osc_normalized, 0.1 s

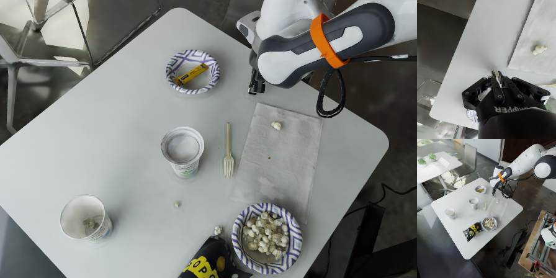R 665 -123 21, 8 3 -100, -41 91 0, 14. Camera 503 401 765, 23 -39 -89, -86 -51 1

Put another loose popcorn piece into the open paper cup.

[0.023, 0.097, 0.129, 0.013, -0.028, 0.009, 1.00]
